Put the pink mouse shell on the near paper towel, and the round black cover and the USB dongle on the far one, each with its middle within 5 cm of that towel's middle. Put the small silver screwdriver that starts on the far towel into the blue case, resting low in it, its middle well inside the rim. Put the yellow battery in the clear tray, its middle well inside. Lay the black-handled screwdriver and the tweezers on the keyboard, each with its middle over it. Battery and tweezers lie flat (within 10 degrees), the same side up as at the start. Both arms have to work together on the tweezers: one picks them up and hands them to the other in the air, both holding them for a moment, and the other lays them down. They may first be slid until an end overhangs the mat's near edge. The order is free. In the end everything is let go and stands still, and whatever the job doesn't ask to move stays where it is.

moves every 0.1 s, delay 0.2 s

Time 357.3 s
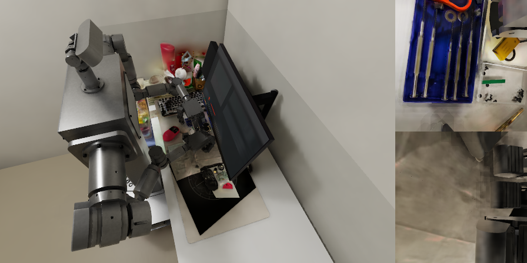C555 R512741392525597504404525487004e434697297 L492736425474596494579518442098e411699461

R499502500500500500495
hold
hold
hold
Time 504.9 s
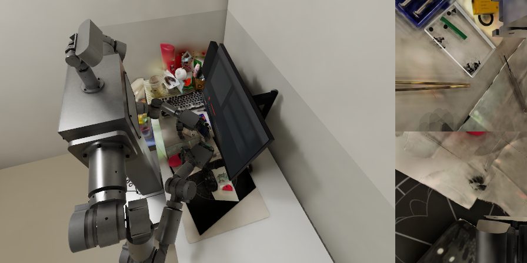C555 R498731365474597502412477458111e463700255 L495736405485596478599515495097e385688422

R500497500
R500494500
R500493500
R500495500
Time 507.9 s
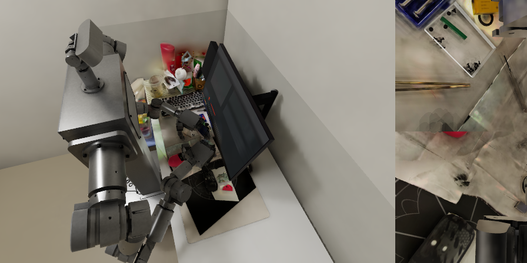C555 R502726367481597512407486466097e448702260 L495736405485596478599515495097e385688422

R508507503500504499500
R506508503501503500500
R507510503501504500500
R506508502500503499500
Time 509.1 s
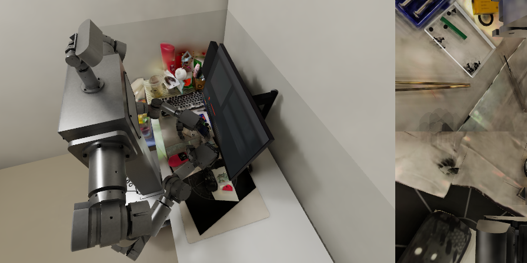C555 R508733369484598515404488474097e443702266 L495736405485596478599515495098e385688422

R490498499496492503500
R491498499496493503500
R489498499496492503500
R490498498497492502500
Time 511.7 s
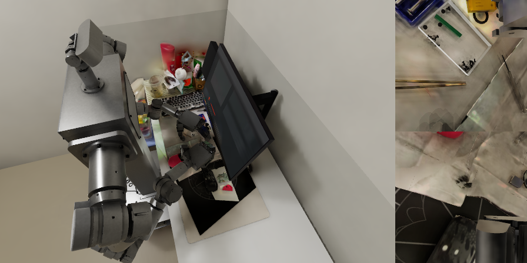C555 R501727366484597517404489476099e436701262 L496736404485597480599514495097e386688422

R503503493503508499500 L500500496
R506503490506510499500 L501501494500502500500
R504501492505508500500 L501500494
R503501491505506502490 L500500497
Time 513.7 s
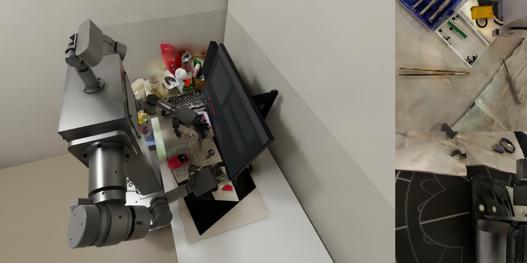C555 R509731350484577562403477504070e406689276 L490728404484597479599515495098e380686420

R498503505
R497503506
R496503507
R497502504
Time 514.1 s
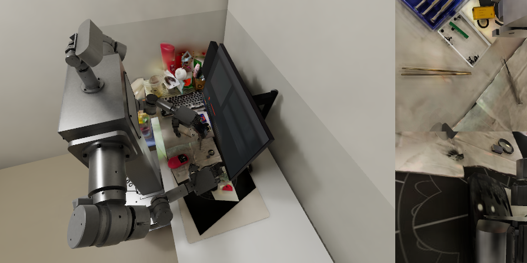C555 R509731351485576563403478504069e406689279 L490728404484597479599515495098e380686419

R498503501
R499499499
R499495498
R499494498
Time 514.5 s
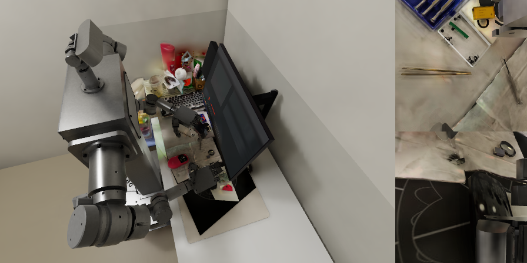C555 R509731353485576563403477504070e406688280 L490728404484597479599515495098e380686419

R500494499
R500497499
R499497499
R499496498
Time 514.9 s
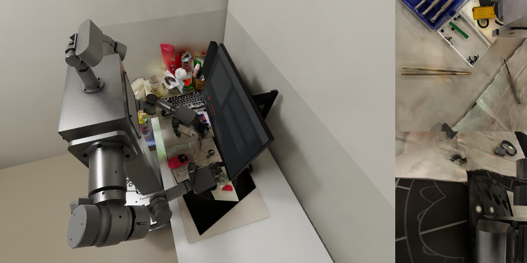C555 R508730352484577562403476505071e406689277 L490728404484597479599515495098e380686419

R500495497
R500496497
R500497497
R500497498
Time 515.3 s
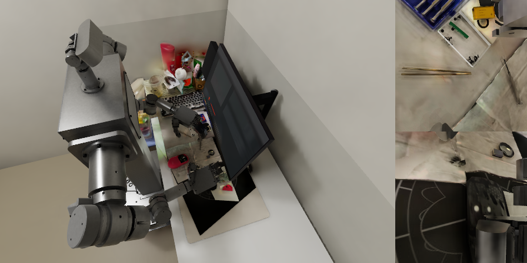C555 R508729351484577562403476505071e406689275 L490728404484597479599515495098e380686419

R500497498
R500497498
R499498499
R499498499
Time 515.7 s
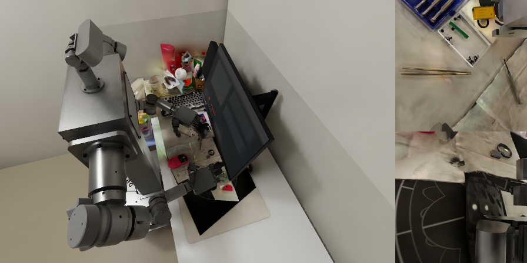C555 R508728350484577562403476505071e406689274 L490728404484597479599515495098e380686419

R500498499
R500498499
R500498498
R500498498
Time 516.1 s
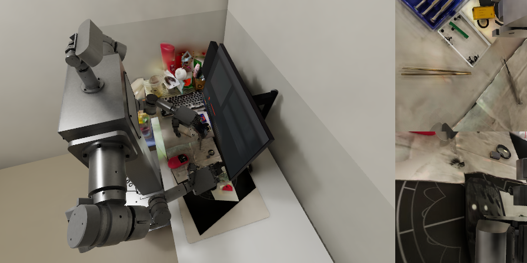C555 R508726349484577562403476505071e406689272 L490728404484597479599515495098e380686419

hold
R500498499
R500498499
R500498499
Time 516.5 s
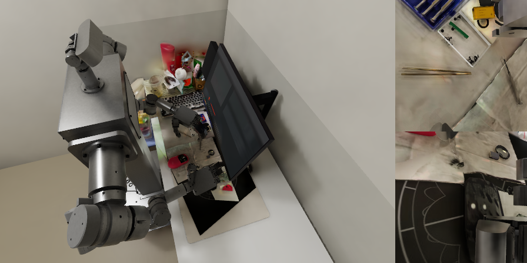C555 R508726349484577562403476505071e406689271 L490728404484597479599515495098e380686419

R500498499
hold
hold
hold
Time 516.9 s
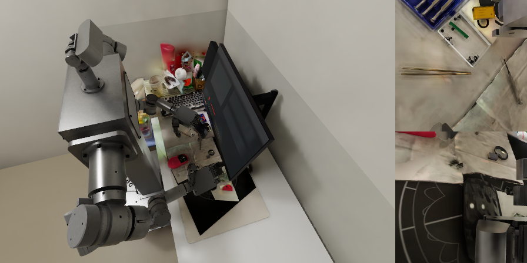C555 R508725348484577562403476505071e406689270 L490728404484597479599515495098e379685419

hold
R498499501499498499500 L495501501500497500500
R497498503497496498500 L489502502500495500500
R497498505496496497500 L486503502500495501500
R498498505496496496500 L486503502500495500500
R498498504496496497500 L486502503499495500500
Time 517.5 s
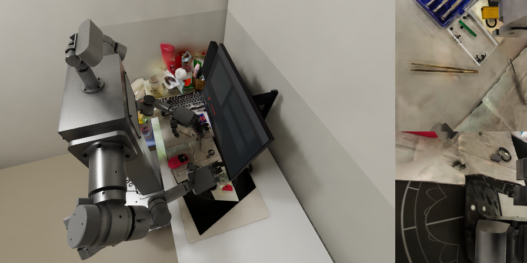C555 R507725349483579559402478502071e408690267 L487728405485597479599515500098e376683418

R498498504497496497500 L487502502499496501500
R498498504497496497500 L488502502500496500500
R497498504497496497500 L487502502500495500500
R497497504496496497500 L486503502499494501500
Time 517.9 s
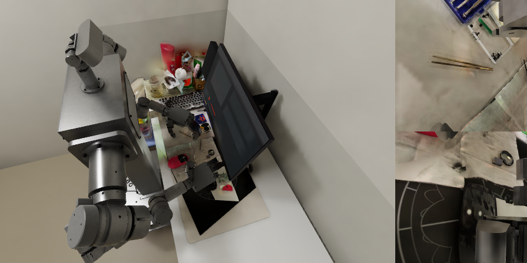C555 R506724351484583554402482498071e410692264 L482729406486597478599515506098e370680416

R498497505496496497500 L486503502499494500500
R498498505497496496500 L485502502499495500500
R498498504497496497500 L487502501499496501500
R498498504497497498493 L488503501500496501500
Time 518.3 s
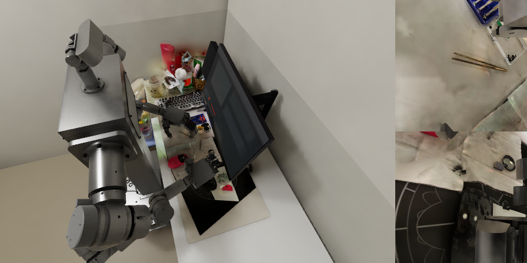C555 R505723353485587548401487492071e415694260 L476730408489597477598515514098e363673414

R497498505496496497493 L488502502500495500500
R497498505496496496500 L486502502499494500500
R498497504497496496500 L485502502499494500500
R498497504497496497500 L486502502499495500500
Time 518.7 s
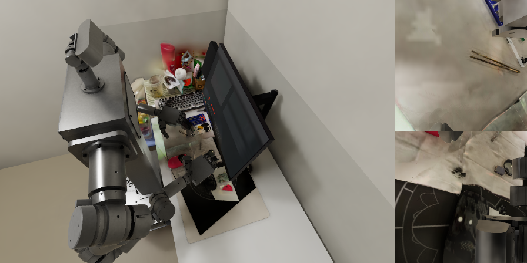C555 R504722354486589543401491488062e419695257 L472730409490597477597514520098e359668412

R498498504497496497500 L488502501499496501500e493490498
R498498504497496497492 L488502501499496501500
R498498504496496497492 L487503502500495500500
R498498504496497497500 L488502502500495500500
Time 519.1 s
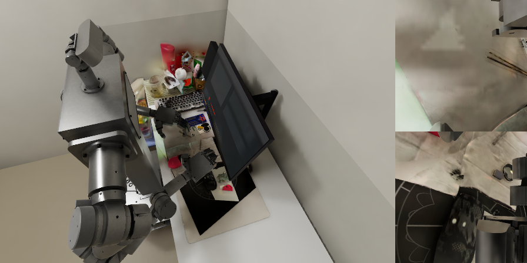C555 R503721356489592537402495482059e424697254 L466731410492597476595515528098e357661409

R498498504497497498500 L489501501499495500500
R498498504498497498500 L490502501499496500500e494493501
R498498503498497498500 L491502501499497500500e492496503
R499499502498497498500 L492501501500497500500
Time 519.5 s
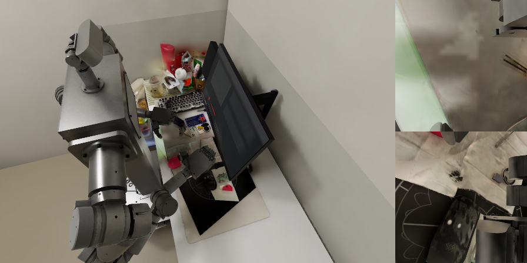C555 R502720358491594532403498477053e429698252 L461732411494597475593515535098e355656407

R499499502498498498500 L494501501
R498498503497497498500 L497500501
R497498505497496497500
R498498505497496497500 Le495503506
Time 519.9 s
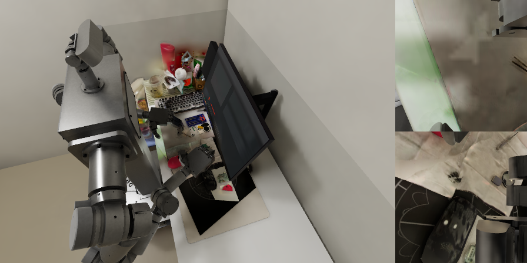C555 R502719359492596528404500473053e433699251 L458732411495597475591515538098e354654407

R498498504497497497500 Le494504507
R498498504497497497500
R498498504497497498500
R499498502498497498500
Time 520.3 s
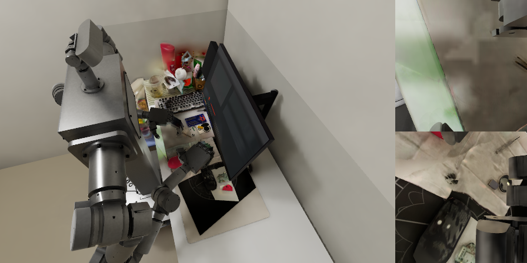C555 R501718361495597523405503468053e439700250 L457733411494597475591515538098e352654408

R499499502498498498500
R499499502498498498500e500501504
R499498503498498499500e499501504
R498498503499498500500
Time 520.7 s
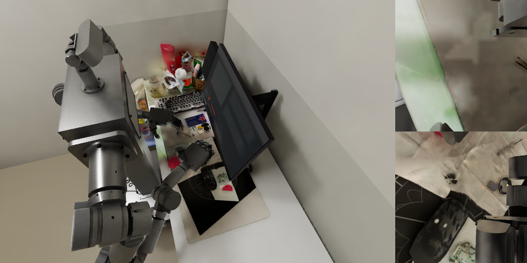C555 R500718362498598519407505464053e443700250 L457733411494597475591515538098e352655408

R499499502499498499500 Le496503505
R499499502499498498500 Le496503505
R499499502499499498500
R499499502498499499500
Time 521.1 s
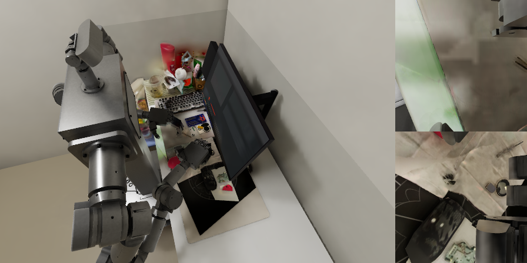C555 R500717363499599517408506461053e444700251 L457733411494597475591515538098e352655409

R499499502498498499500
R499499502e498501503
R499499502499498499500e495501504
R498499502499498499500
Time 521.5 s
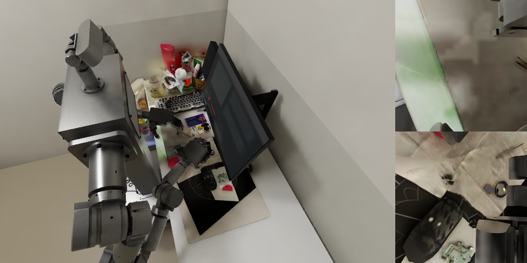C555 R499717364500599515409506459053e446701251 L457733411494597475591515538098e351655410

R499499502499498499500
hold
hold
Re496501503
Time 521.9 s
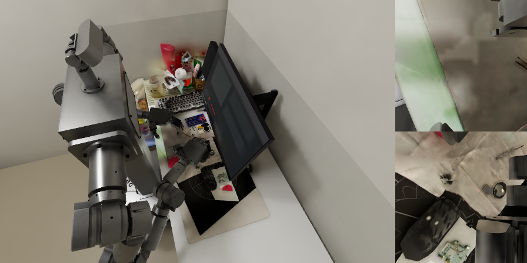C555 R499716365502599513410508457054e446701252 L457733411494597475591515538098e351655410

Re496501503
hold
hold
hold
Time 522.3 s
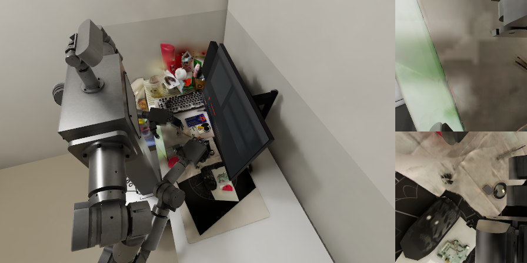C555 R499717364502599512410508456054e446701253 L457733411494597475591515538098e351655410

L501505499
L502509499
L502509499
Re493500504 L501508500
Re492501504 L495504499499499500500
